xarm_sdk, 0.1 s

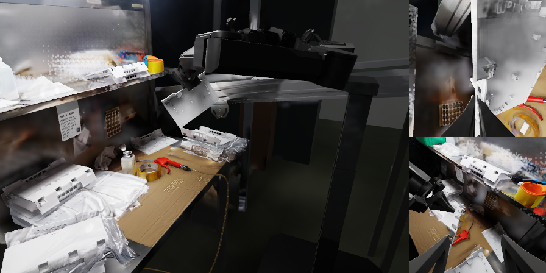R 487 -42 519, 65 68 -32, 75 -66 12, 58. L 559 138 376, 50 -60 -62, -72 11 -69, 3. Camera -25 1170 626, 40 -84 -38, -90 -43 0
right.set_servo_cartesian([487.0, -42.0, 519.4, 159.0, -69.9, 68.5])
right.set_gripper_position(495)
left.set_servo_cartesian([559.3, 138.3, 376.3, -132.1, -22.1, -121.2])
left.set_gripper_position(29)

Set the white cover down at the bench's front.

right.set_servo_cartesian([487.2, -49.2, 523.1, 158.5, -70.3, 68.0])
right.set_gripper_position(507)
left.set_servo_cartesian([560.8, 165.2, 363.0, -136.5, -18.9, -119.7])
left.set_gripper_position(0)
